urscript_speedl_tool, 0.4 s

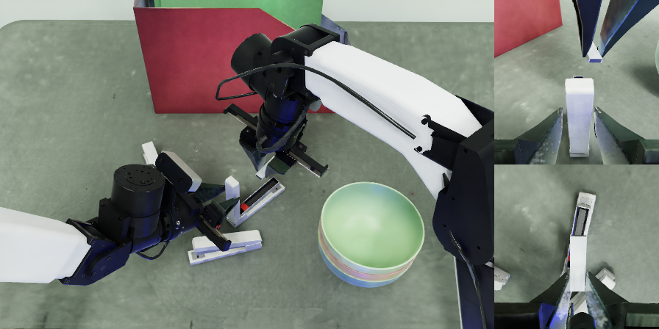R 24 576 445, -15 99 7, 78 16 -61, 12. L -34 605 414, 68 42 60, 66 0 -75, 27. Camera 691, 0 78 62, 100 0 0

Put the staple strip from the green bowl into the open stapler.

speedl(in_tool([0.000, -0.005, 0.070, 0.04, -0.01, 0.31]), a=5) # right
rq_move(255) # right
speedl(in_tool([0.000, 0.000, 0.000, 0.00, 0.00, 0.00]), a=5) # left
rq_move(181) # left
